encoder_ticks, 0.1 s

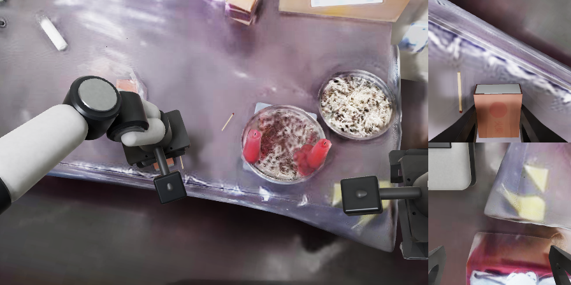R joints -54 72 -75 -142 -7 59 -58, 298 -174 158, -1 1 -100, 100 0 -1, 89. L joints -45 44 -63 -83 -49 -34 -57, 426 181 19, 0 0 -100, -33 94 0, 34. Camera 182 84 739, 35 0 -94, 1 -100 0
1429,2871,1196,427,1973,2721,1384,89,1532,2545,1327,1100,1493,1662,1397,34

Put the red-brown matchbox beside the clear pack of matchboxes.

1429,2871,1196,427,1973,2721,1384,89,1512,2564,1325,1075,1523,1660,1378,28
